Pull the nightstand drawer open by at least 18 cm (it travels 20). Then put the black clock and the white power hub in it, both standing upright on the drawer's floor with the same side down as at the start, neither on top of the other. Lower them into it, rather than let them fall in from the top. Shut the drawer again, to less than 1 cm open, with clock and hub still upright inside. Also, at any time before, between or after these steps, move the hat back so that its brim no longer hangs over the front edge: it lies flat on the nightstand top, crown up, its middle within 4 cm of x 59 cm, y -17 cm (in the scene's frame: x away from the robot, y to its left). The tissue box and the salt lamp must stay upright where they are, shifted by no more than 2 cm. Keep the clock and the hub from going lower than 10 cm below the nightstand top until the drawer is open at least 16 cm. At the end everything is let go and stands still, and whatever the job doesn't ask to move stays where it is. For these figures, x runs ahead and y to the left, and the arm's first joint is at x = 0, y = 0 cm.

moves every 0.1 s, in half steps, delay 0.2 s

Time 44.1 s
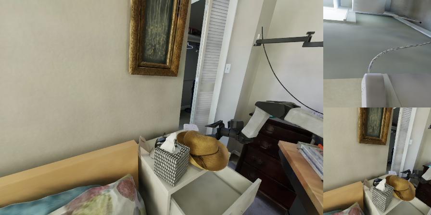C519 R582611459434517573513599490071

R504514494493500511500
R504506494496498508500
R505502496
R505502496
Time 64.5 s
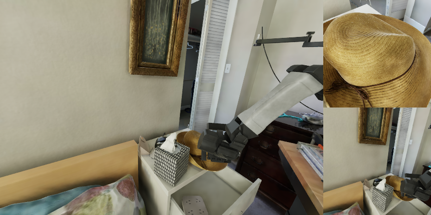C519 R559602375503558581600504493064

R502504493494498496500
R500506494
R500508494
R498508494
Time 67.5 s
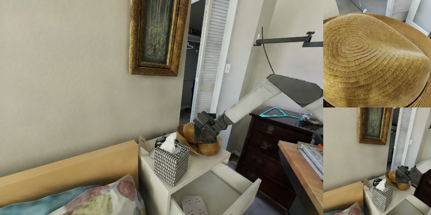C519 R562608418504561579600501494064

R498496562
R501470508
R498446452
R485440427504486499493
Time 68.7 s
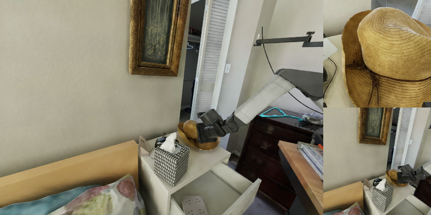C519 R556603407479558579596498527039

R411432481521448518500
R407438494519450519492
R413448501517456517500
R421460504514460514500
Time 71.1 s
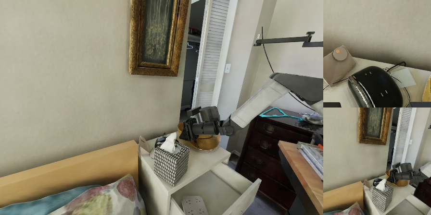C519 R526593402431541560567503574023

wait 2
R479510518
R458518538
R443526554
R466530537497502492500
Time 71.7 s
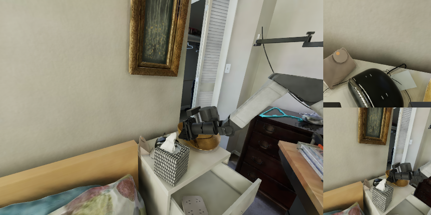C519 R522592405430538561567504574023

R472538535494500489500
R468544535493500487500
R455548546493500487500
R473544531493500487500
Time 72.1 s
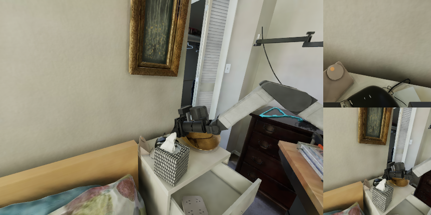C519 R513594414430535562567504574023

R481550526491500486500
R485554522491498486500
R477552525492498488500
R489550517491498486500
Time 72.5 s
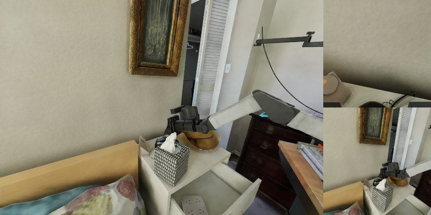C519 R505597421430535562567504574023

R501556504490500484500
R509556495491500486500
R510554492492500488500
R512546492492500488500
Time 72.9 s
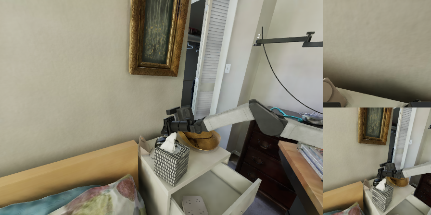C519 R502601424430536562567504574023

R508540493495500491500
R506532494495500493500
R503530497496500495500
R503530497496500495500
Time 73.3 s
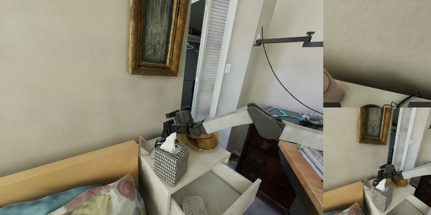C519 R503606424431539561567503574023

R505530496495500493500
R508528493495500493500
R508528493495500491500
R510528492495500491500
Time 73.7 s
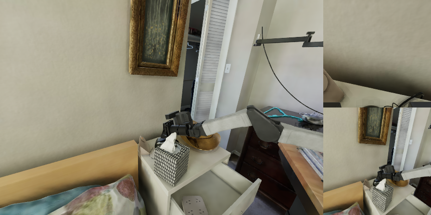C519 R502606425431537562567504574023

R510526492495500491500
R510526492495500491500
R510528492495500491500
R510526492495500491500
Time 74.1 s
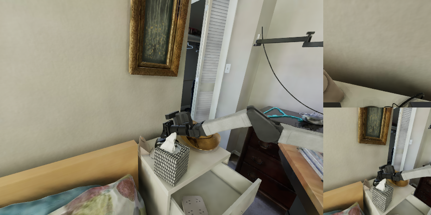C519 R502606425431537562567504574023

R510526492495500491500
R510526492495500491500
R510526492495500491500
R510524492495500491500
R510524492495500493500
R508524493495500493500
R508524493495500493500
R508524493495500493500
R508524493495500493500
R509524495495500493500
R509522495495500493500
R509522495495500493500
R508522493496500495500
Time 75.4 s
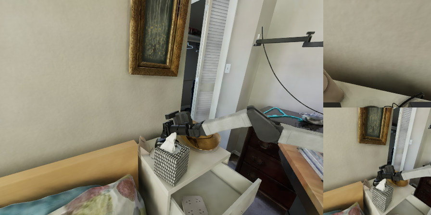C519 R502606425431538561567504574023

R507520495
R507518495
R507518495
R507518495
R507516495
R505516496
R505516496
R505516496
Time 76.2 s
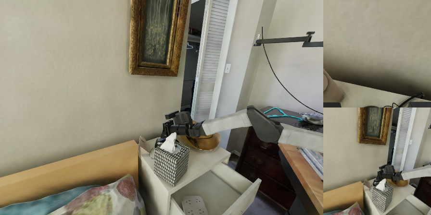C519 R502606424431538561567504574023

R505516496
R505516496
R505516496
R506516498
R505516496
R517516488
R526516478
R534514471
R534516471
R534516471
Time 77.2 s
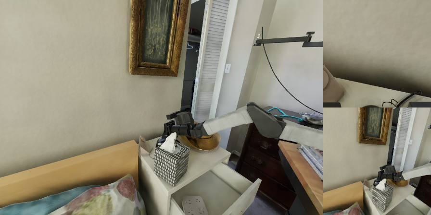C519 R505606422431538561567504574023

R536516470
R536516468
R535516467
R534518465
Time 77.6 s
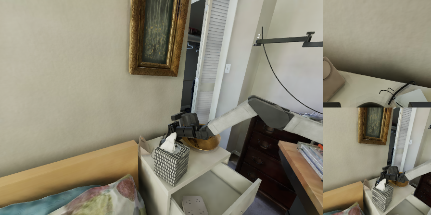C519 R511606419431538561568504574023

R536518464
R535518462498500494500
R537518461497500492500
R538520463497500492500
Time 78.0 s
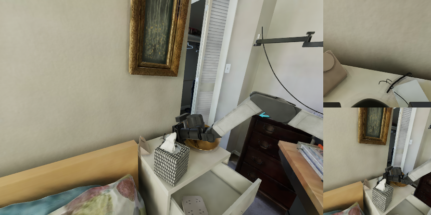C519 R515606415430537561567505574023

R538520463497500492500
R541520465497502492500
R541520465497502492500
R541520465497502492500
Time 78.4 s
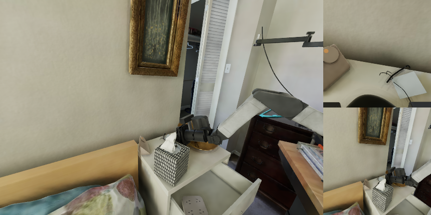C519 R520605410430536561567505574023

R541520465497502492500
R540520463495502493500
R540520463496502495500
R536516464496502495500
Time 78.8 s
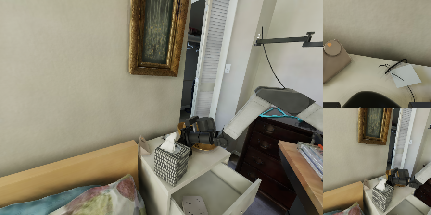C519 R525605406430536561567504574023

R533516467496502495500
R528514471496500495500
R520514478496500495500
R518514479496500495500
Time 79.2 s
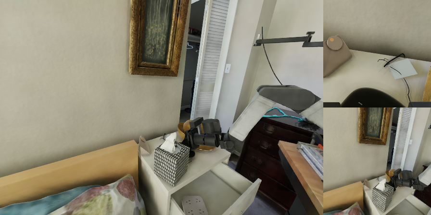C519 R529605402430536562567504574023

R515514478496500495500
R519514474495500493500
R519514474495500493500
R517514475495500493500
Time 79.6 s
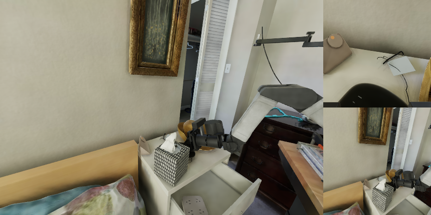C519 R531605401430536562567504574023

R512512479494500496500
R506512481494500496500
R503510484494500496500
R503510484494500496500
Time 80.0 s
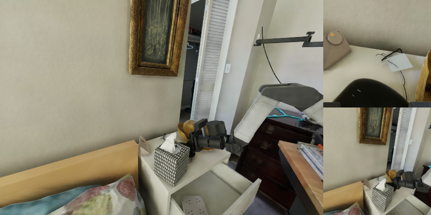C519 R533606400431536562568503574023

R503510484494500496500
R503512484494498496500
R503510484494498496500
R503510484494498496500
R503510484494500496500
R503510484494500496500
R503510484494500496500
R503510484494498496500
R503510484494498496500
R503488484494498496500
R503466484494500496500
R501444485
R492426490
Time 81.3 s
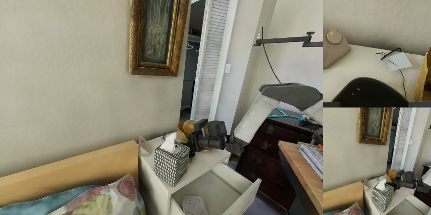C519 R535606399432539562568502573023

R482428496501498508500
R470422504504500518500
R458416513509500525500
R456414513509500526500
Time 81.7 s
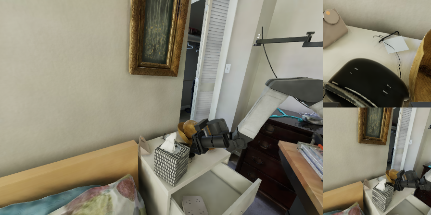C519 R540609395437551559568498573023

R454414514510500528500
R454414514510500528500
R453414517512500528500
R453414517512498530500
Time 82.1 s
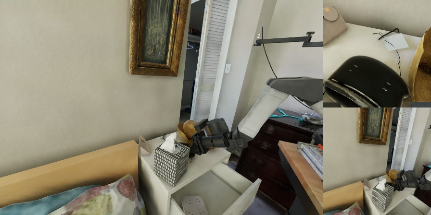C519 R541609395438552559568498573023

R452414521514498529500
R457418523516500528500
R462430524515500524500
R469446521512500521500
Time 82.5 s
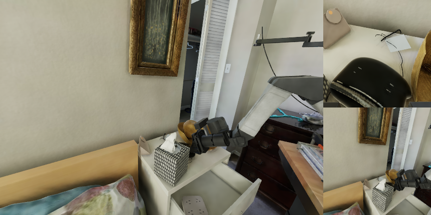C519 R539605394436551558568500574023

R476462517510500516500
R483472512508500512500
R489480510505500509500
R494488506504500505500
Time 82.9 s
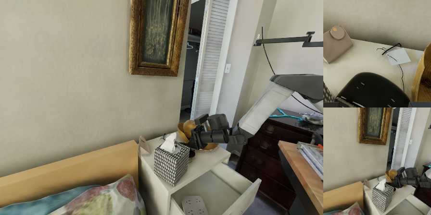C519 R536600396433544560568502574023

R498496505
hold
R503504501
R504506499
